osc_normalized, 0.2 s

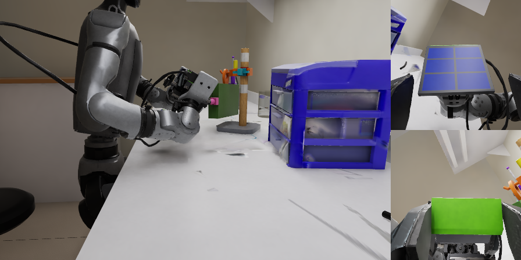R 197 -34 180, 27 76 59, 88 6 -48, 54. L 180 32 164, 23 -89 38, -88 -3 47, 74. Camera 85 -795 208, 14 97 -21, 99 -14 0

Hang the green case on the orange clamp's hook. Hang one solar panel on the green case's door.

[0.000, 0.000, 0.000, 0.000, 0.000, 0.000, 0.68, -0.002, 0.000, -0.003, 0.006, 0.008, 0.005, -0.89]
